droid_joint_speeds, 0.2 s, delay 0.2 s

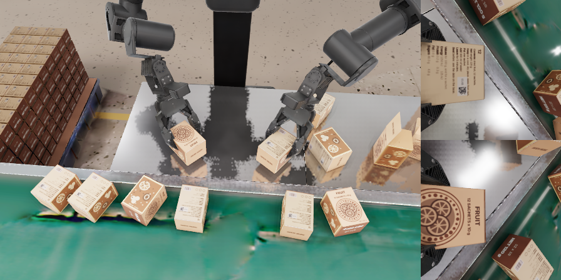R joints -6 -26 23 -129 -1 79 31, 420 -108 60, 41 40 -82, 71 -71 0, 73. L joints -35 62 -56 -119 70 49 16, 421 170 61, 44 -36 -82, -64 -77 -1, 68. Camera 1001 39 859, -60 -7 -80, -10 99 -2

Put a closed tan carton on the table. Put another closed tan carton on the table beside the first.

[0.06, 0.02, 0.02, 0.18, 0.02, -0.22, -0.04, 0.39, 0.08, -0.06, -0.08, 0.14, -0.19, -0.16, -0.13, 0.44]
